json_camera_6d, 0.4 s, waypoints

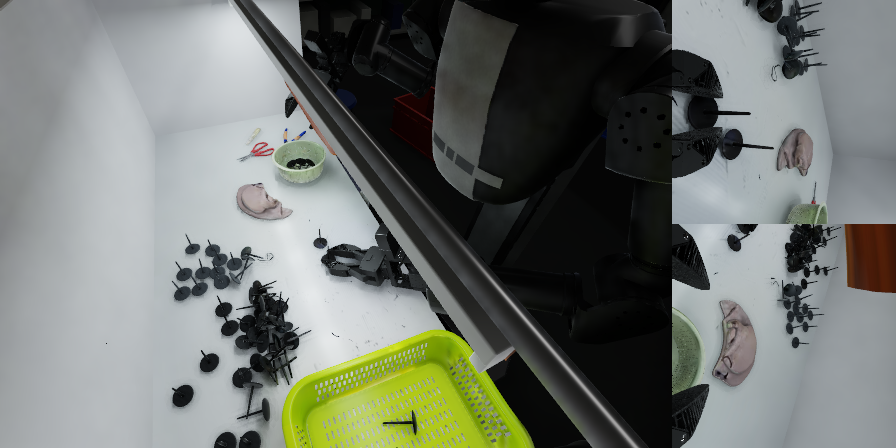R -114 -287 937, -52 85 2, -76 -47 45, 92. L -22 87 851, -85 -10 52, 45 -66 61, 30. Camera 700, 0 -68 -74
{"right": {"position": [-0.114, -0.287, 0.937], "rotation": [-0.392, -0.222, -0.893, -0.757, -0.473, 0.450], "gripper": 0.092}, "left": {"position": [-0.022, 0.087, 0.851], "rotation": [-0.277, -0.746, -0.605, 0.447, -0.657, 0.607], "gripper": 0.030}}

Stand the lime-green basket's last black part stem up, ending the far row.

{"right": {"position": [-0.114, -0.287, 0.937], "rotation": [-0.392, -0.222, -0.893, -0.757, -0.473, 0.450], "gripper": 0.092}, "left": {"position": [-0.022, 0.087, 0.851], "rotation": [-0.274, -0.749, -0.604, 0.441, -0.656, 0.613], "gripper": 0.045}}
